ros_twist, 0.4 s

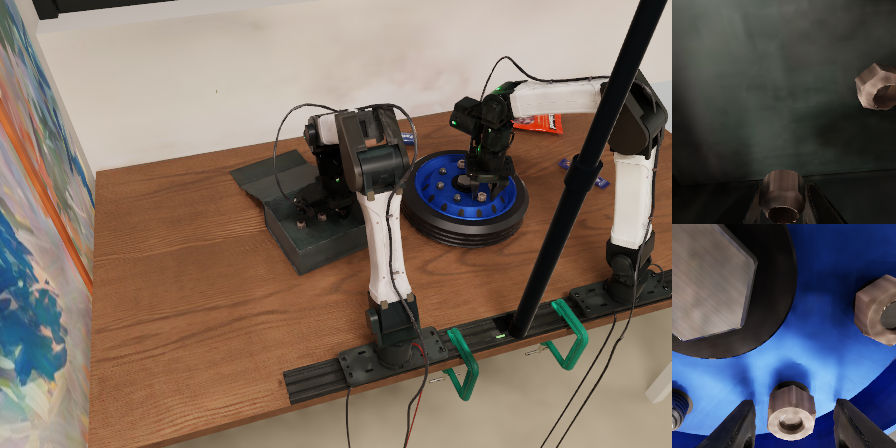R 297 -81 94, -3 -1 -100, -36 -93 2, 37. L 378 233 54, 1 -17 -99, 100 7 0, 20. Camera -487 511 912, 68 -21 -70, -29 -96 0

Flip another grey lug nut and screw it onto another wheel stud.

right_twist: {linear: {x: 0.000, y: -0.001, z: 0.000}, angular: {x: 0.02, y: 0.02, z: 1.99}}
right_gripper: {position: 0.037}
left_twist: {linear: {x: 0.004, y: -0.001, z: 0.116}, angular: {x: 0.01, y: -0.31, z: 0.00}}
left_gripper: {position: 0.013}
